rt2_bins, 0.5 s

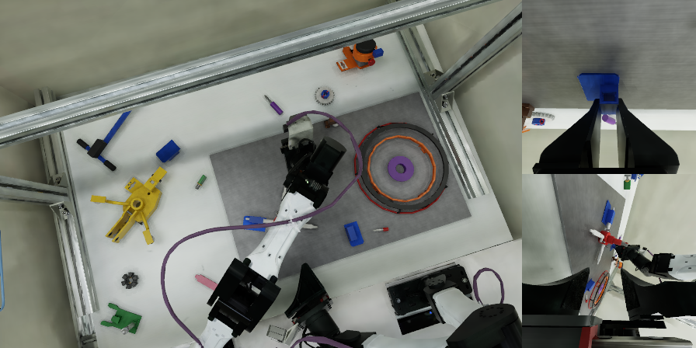R 132 -12 84, 88 27 -40, 37 16 91, 63. L 431 -79 35, 72 0 -70, -1 100 -1, 17. Camera 233 70 956, 18 -5 -98, -28 -96 0

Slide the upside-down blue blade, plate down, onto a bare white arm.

0 128 128 128 128 128 128 67 128 127 131 126 125 128 129
